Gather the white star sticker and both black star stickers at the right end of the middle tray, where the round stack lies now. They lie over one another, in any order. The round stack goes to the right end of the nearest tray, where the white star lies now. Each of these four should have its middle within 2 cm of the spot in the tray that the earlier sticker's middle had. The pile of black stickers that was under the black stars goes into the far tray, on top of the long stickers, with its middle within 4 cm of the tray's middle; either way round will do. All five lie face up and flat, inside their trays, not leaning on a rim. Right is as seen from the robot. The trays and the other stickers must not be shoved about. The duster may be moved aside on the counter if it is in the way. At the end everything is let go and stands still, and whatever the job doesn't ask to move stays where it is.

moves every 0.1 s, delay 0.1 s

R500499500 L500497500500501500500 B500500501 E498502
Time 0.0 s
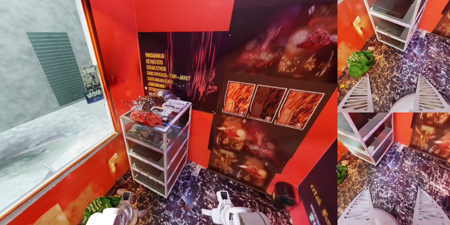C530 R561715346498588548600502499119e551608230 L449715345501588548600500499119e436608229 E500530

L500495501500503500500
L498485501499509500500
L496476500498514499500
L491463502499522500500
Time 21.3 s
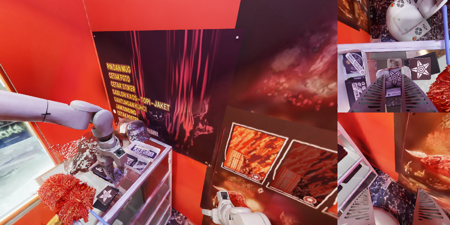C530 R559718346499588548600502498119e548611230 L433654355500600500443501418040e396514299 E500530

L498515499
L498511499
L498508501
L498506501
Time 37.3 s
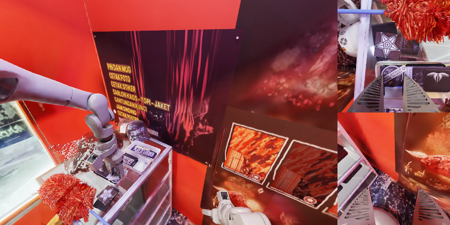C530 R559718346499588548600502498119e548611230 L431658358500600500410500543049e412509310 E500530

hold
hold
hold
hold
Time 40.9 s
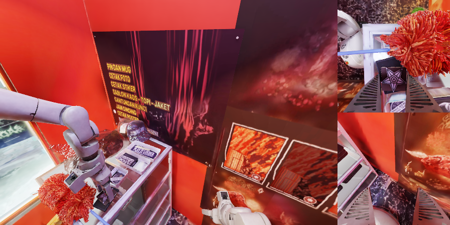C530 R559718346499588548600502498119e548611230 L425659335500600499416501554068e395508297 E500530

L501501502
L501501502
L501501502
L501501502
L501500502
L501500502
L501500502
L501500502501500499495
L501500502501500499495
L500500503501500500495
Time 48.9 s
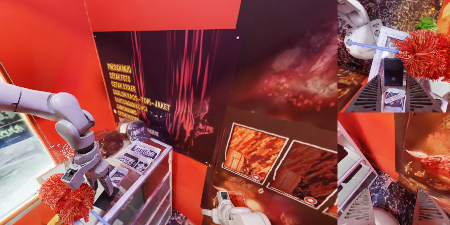C530 R559718346499588548600502498119e548611230 L425648334501600500405501530067e394501292 E500530

hold
hold
L501504501501501501507
L501508502501501501507
L502515503
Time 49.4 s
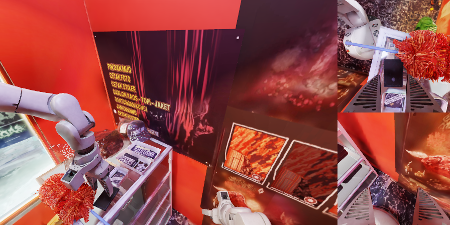C530 R559718346499588548600502498119e548611230 L425649334500600500405500531071e394502292 E500530

L502521503
L501522502
L500520501
L500515502
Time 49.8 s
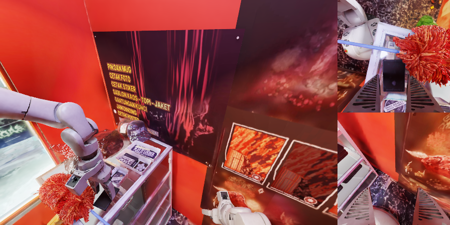C530 R559718346499588548600502498119e548611230 L426656334499600500405499532073e395505295 E500530

L501511502
L501506502
L501502503
L501500503
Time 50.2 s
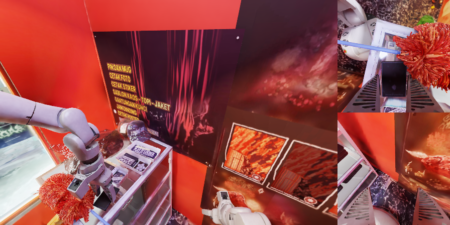C530 R559718346499588548600502498119e548611230 L426660334499600500405499532073e396508297 E500530

L501500503
L501500503
L501500503
L500500502
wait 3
L500500501500500500495
L500500500500500500495
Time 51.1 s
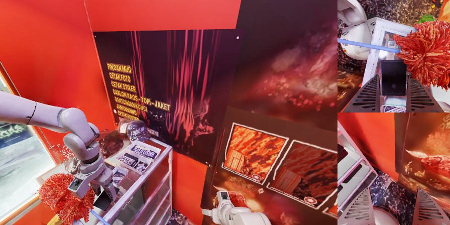C530 R559718346499588548600502498119e548611230 L426661335500600500405500531072e396508297 E500530

L500500500500500500494
L500500500500500500494
L500500500500500500494
L500500500500500500494
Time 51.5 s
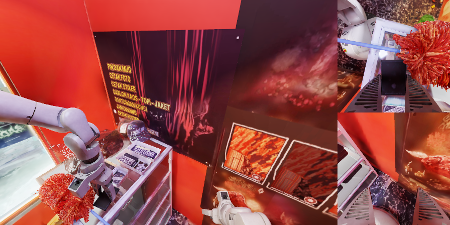C530 R559718346499588548600502498119e548611230 L426661335500600500405499531063e396508297 E500530

L500500500500500500494
L500500500500500500495
L500500500500500500495
L505495495500500500507
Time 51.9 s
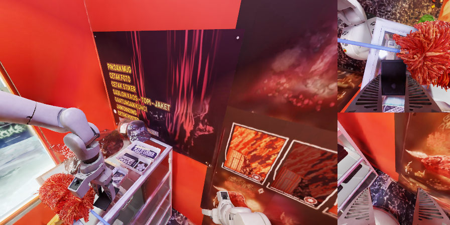C530 R559718346499588548600502498119e548611230 L426661335500600500405499531061e396507297 E500530

L509490491
L510482491
L507477493
L503471496
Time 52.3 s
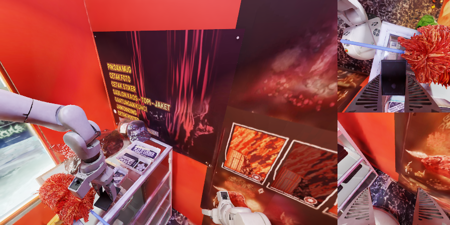C530 R559718346499588548600502498119e548611230 L429656333500600501405499531061e395505295 E500530

L500467498
L501476503500498500500
L502486506500496499500
L508493520500487499500e508500510
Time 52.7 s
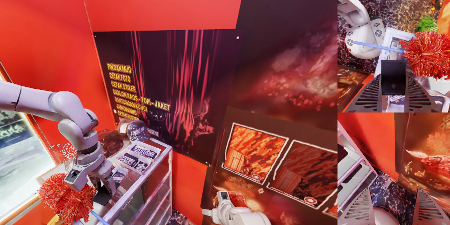C530 R559718346499588548600502498119e548611230 L430646333500600501404500529061e394500292 E500530

L513496535500479499500
L517501548500472500500
L520503554500468500500
L521504558500466500500
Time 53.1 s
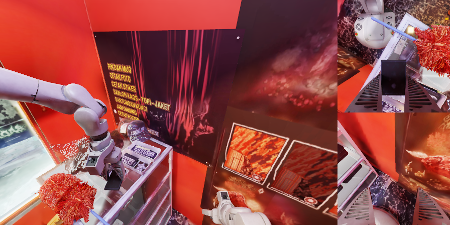C530 R559718346499588548600502498119e548611230 L437643348503600501400503496061e401500299 E500530

L521505557500466500500
L521506557500466500500e529523526
L521507556500466499500e529527524
L520511553500465499500
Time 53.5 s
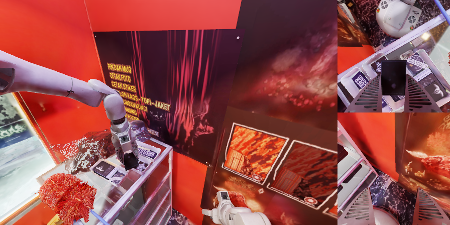C530 R559718346499588548600502498119e548611230 L447643373504600504414505449061e415506310 E500530

L522510554500466500500
L521509547500471500500
L518510539499475499500
L512509523499484499500
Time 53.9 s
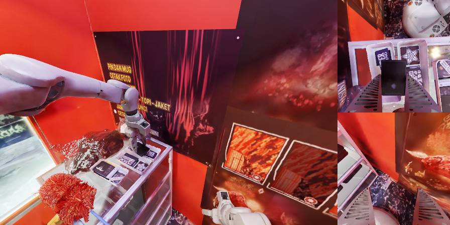C530 R559718346499588548600502498119e548611230 L455645395503600507446507416061e430517318 E500530

L507509510499492500500
L504505502499497500500
L503502500
L502501499
